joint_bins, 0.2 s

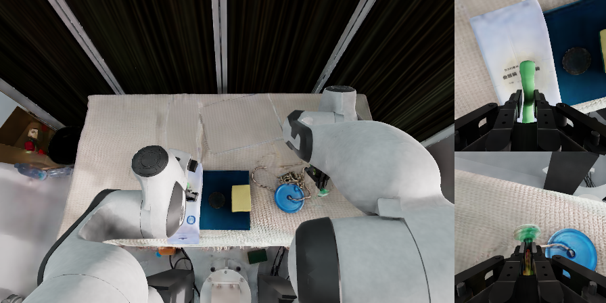R joints 41 25 -44 -126 8 114 107, 415 -295 95, -50 -12 -86, -31 95 4, 6. L joints 26 -19 -48 -164 -28 148 -27, 335 156 121, 0 -1 -100, -23 -97 1, 16. Camera 185 6 879, 38 2 -93, 6 -100 1

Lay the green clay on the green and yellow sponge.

129 122 128 124 124 134 123 0 130 131 117 133 130 129 112 0
